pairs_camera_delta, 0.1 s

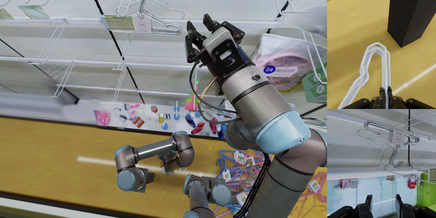R 85 -209 377, -38 -84 38, -92 38 -9, 41. L 36 600 1676, -22 69 69, -79 -54 29, 5. Camera 1883, -8 -38 -92

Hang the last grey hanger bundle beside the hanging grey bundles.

R: position x=+0 y=+0 z=+0 rotation rx=+0.0 ry=-0.1 rz=+0.0 grip=-1 | L: position x=+0 y=-7 z=-4 rotation rx=+0.2 ry=-0.1 rz=-0.3 grip=-5
